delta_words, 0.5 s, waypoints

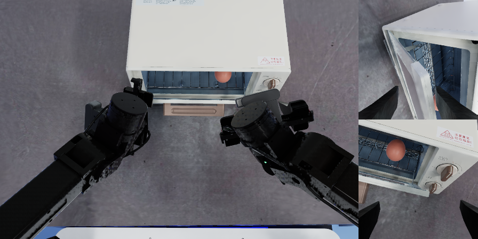R 154 631 260, 3 68 73, 97 -20 15, 87. L -86 667 293, 21 66 72, 19 -75 63, 42. Camera 831, -2 93 36, 100 2 0

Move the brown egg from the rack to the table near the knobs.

R left 33 down 25 away 17 tipnear 2 cw 7 tipleft 8 open 1 L left 3 down 48 near 68 tipaway 0 close 8
